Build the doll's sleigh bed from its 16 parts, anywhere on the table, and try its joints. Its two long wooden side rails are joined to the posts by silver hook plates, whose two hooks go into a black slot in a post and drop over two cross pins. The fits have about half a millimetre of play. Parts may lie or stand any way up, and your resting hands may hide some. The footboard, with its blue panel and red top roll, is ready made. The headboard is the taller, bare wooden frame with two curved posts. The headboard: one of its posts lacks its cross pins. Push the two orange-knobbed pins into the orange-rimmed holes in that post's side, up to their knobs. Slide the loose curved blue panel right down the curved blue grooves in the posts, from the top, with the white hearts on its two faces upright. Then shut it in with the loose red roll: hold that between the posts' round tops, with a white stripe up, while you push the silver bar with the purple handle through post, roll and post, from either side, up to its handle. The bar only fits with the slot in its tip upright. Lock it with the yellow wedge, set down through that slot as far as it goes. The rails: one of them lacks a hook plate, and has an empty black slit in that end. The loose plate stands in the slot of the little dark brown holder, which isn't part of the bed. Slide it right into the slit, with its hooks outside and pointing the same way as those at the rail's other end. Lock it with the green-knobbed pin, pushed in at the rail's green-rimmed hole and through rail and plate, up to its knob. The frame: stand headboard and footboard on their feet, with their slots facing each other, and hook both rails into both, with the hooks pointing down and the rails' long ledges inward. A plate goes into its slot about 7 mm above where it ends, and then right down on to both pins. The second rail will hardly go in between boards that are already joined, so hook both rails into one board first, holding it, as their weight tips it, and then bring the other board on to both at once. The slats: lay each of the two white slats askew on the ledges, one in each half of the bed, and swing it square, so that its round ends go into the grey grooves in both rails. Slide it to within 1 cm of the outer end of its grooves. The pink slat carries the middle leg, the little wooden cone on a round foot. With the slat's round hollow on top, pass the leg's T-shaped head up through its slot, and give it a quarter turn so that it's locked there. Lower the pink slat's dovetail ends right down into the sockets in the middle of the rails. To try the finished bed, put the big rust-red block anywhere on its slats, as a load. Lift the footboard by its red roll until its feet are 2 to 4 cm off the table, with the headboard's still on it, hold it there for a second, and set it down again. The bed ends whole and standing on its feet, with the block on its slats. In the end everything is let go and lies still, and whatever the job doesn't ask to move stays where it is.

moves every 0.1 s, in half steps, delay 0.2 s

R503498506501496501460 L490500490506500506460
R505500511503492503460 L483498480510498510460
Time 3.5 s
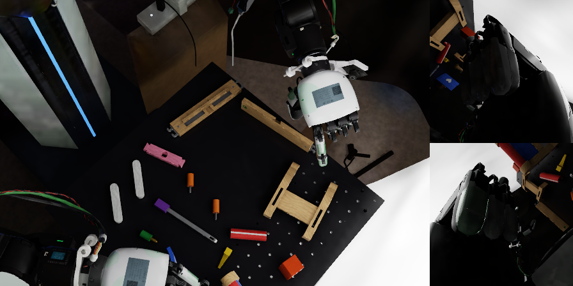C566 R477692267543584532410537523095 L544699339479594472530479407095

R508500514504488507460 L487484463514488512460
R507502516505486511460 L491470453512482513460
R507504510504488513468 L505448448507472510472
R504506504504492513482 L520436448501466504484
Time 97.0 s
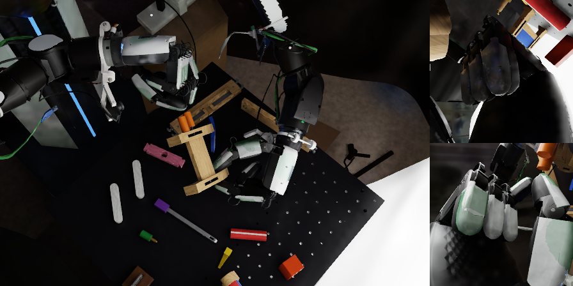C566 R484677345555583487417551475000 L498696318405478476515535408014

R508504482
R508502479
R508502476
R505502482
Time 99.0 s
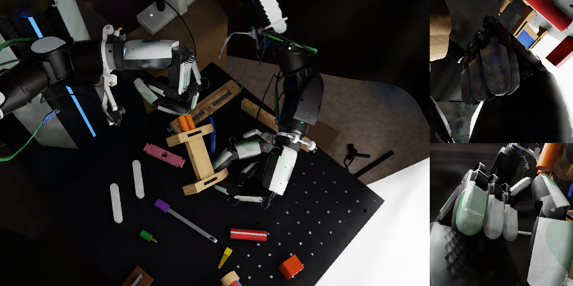C566 R484676343554583485416551478000 L497697318405478477514535408014

R484460529500498500500 L477496499506512494491
R479462495493506507500 L466498505513520490491
R482458467487510510500 L463498508514522486491
R490456449484508510500 L469494505512520486491
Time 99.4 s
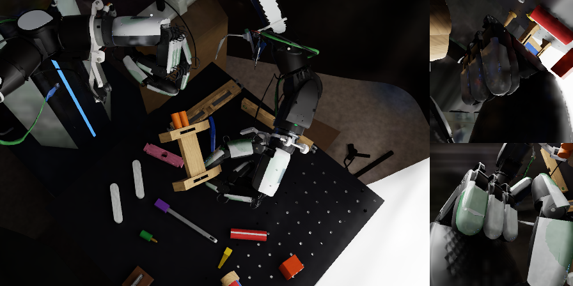C566 R480670348552584485415549482000 L493698320403483485507542409014

R496466446487508510500 L477494502509516486491
R490464443490508510500 L484496501509512486491
R484460440493506513500 L489498503512512483491
R483458439494506511500 L490498504510512482491
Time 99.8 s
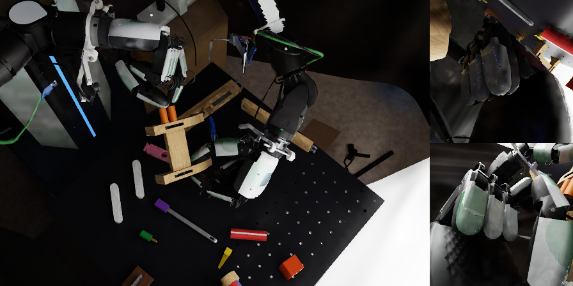C566 R477664338542587473409539484000 L487699323400493498499551414014

R479448443498504507500 L496498501510512479491
R472444447505500509500 L499498501512510475491
R480452461506500503500 L500496497508508482491
R481442471513496493500 L507492493508506479491
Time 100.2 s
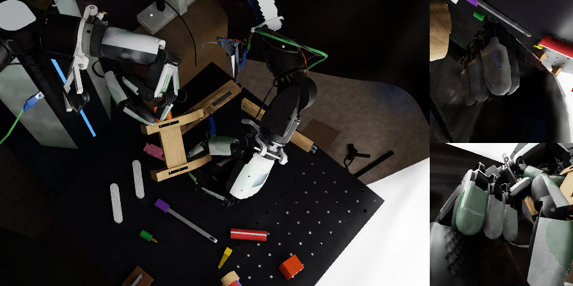C566 R473659327529590468405526485000 L486701326400507507499560420014

R476440484519488493500 L518498496511504471491
R476424498523482481500 L528494492509504463491
R480416502526482472500 L531486487507500463491
R487424510522486471500 L540482481502498462491
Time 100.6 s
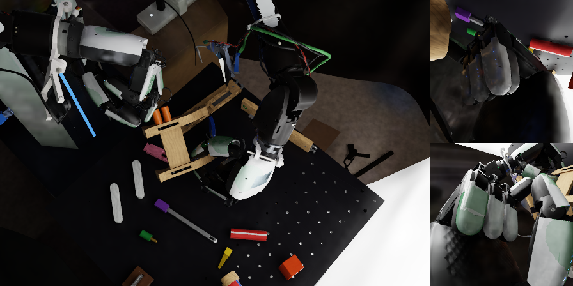C566 R468650324529593479405525480000 L489702327404524513507568427014

R493430515516490471500 L543478478501496463491
R508448520502496476500 L547472474498494463491
R522462529492502480500 L550470471497492462491
R525474537489500486500 L552464470494492462491
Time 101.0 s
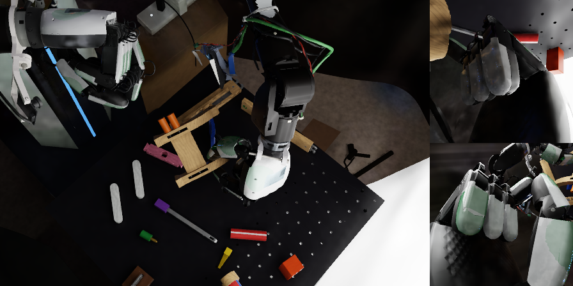C566 R466637325546589493413543477000 L498701326413548512527567431014

R523482550488494490500 L552462470492492463491
R515490539492494494500 L547474474498494466491
R506496527493494498500 L543490481504498466491
R502498517496494498500 L531514492513502468491
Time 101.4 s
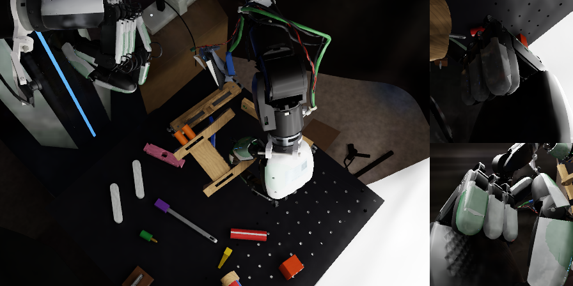C566 R470632328554583488417551478000 L509696322428569507549557434013

R501498513 L523530498519506471491
R500498511 L518534499522508471491
R500498511 L517534500523510469491
R500498508 L517528498522510468491
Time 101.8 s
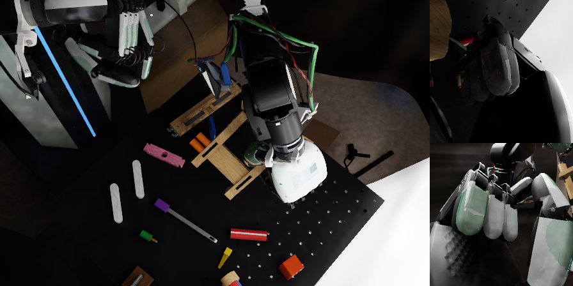C566 R470632330554583488417550476000 L517698322445582515560551439013

R500498506 L516524496522508468491
L514518495522508468491
L513514493522508468491
L510510490521510467491
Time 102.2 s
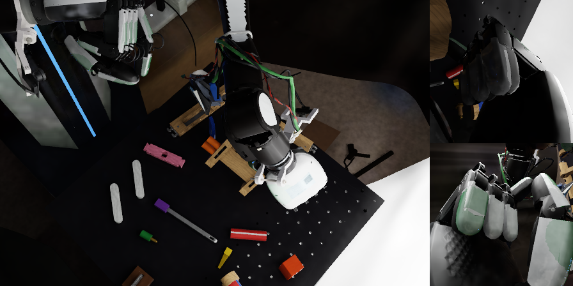C566 R470632331555583488417551475000 L522703324465588531569547445013

L507506490521510467491
L502502487518510466491
L500498486518508466491
L499496484518508466491
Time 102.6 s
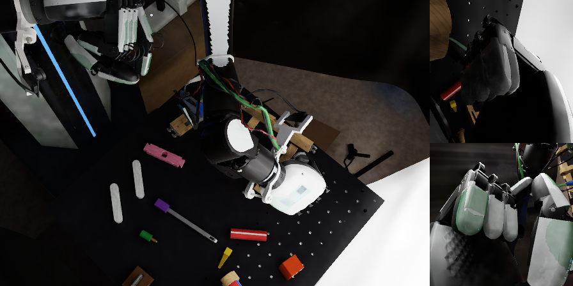C566 R470632331555583488418551475000 L527704325487589544578537449013

L496494484516508465491
L491498481512510469491
L485504481510508476491
L489512486505506487491
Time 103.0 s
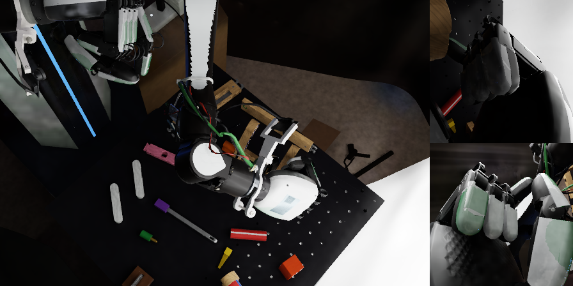C566 R470632331555583488418551475000 L528702324509584554584523450013

L495514489503504494491
L497516491
L502514493
L503512492500506497491
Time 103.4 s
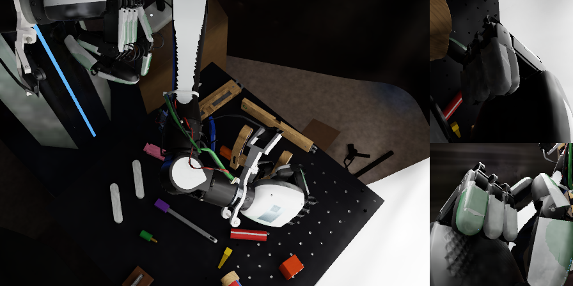C566 R470632331555583488418551475000 L526705322516581557584519449013

L503506492500506497491
L502502493
L502500493
L502498493
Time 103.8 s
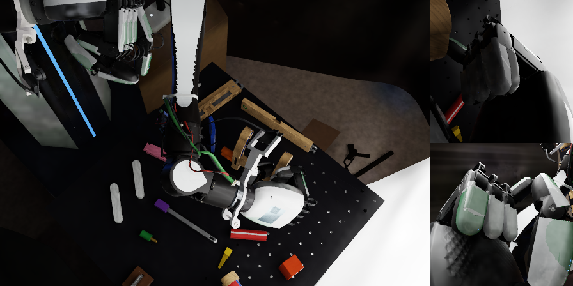C566 R470632331555583488418551475000 L527707322517580557584519449013

L502498493
L503498494
L503500494
hold
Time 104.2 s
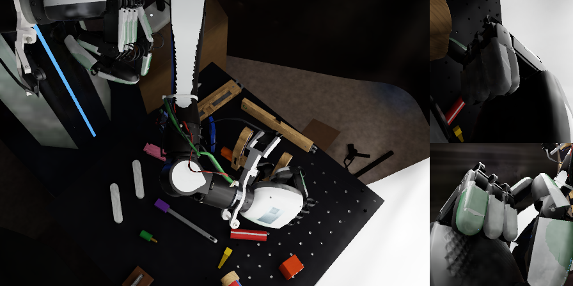C566 R470632331555583488418551475000 L526707322518580557584518449013

hold
hold
hold
L500504503497500500491
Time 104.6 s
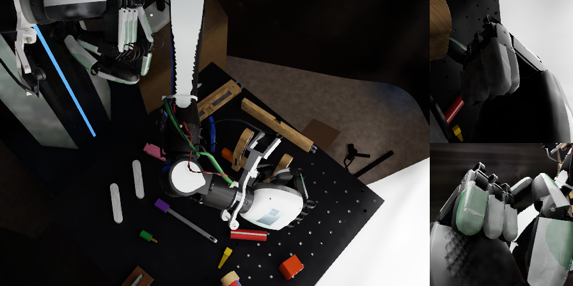C566 R470632331555583488418551475000 L527707322518580557583518448013

L498510504
L498512504
L501506504
L503504503
hold
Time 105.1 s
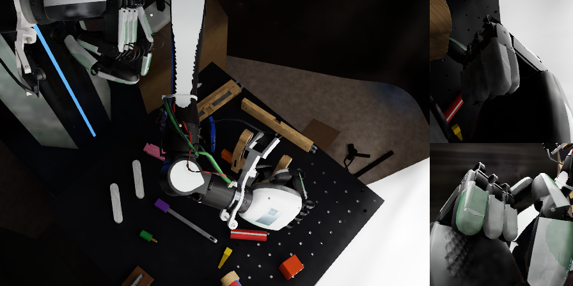C566 R470632331555583488418551475000 L526708321519581556583517447013

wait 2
R500516508504496504530
R500534517508492509530
R495554530514486512525 L499500501497500500521
R495538518511490509515 L499500501497500500521
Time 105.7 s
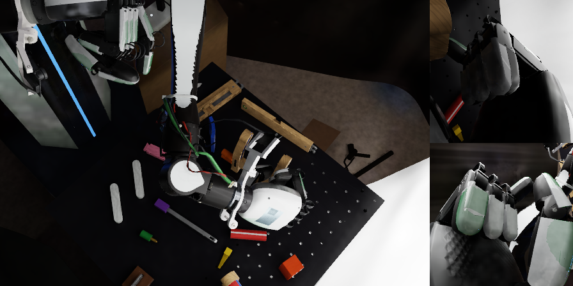C566 R470633332554584490418550474008 L526708321519581556583517447013

R496520504506498506510 L501500501500500500514
R497502497500502500507 L500502500500500500509
R499500499500500500506 L499502499500500500506
R500502500500500500505 L497502500500500500505
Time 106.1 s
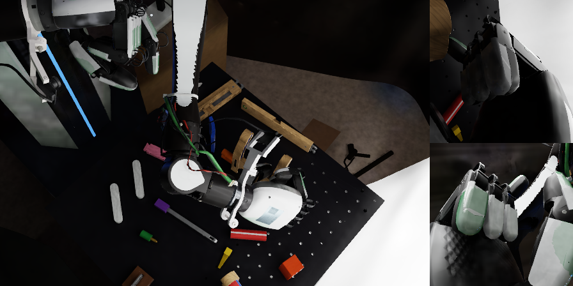C566 R470639335550586497417548472022 L527708322519581555583516447022

R500502500500500500505
R500500500500500500505
R500500500500500500505
R500500500500500500505
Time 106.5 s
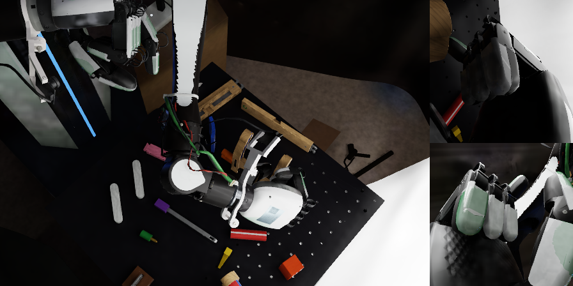C566 R470639335550586497417548472022 L527708322519581555583516447023

R500500500500500500505
R500500500500500500505 L495486491500500500496
R500500500500500500505 L489474483
R500500500500500500505 L484468477
R500500500500500500505 L482464476
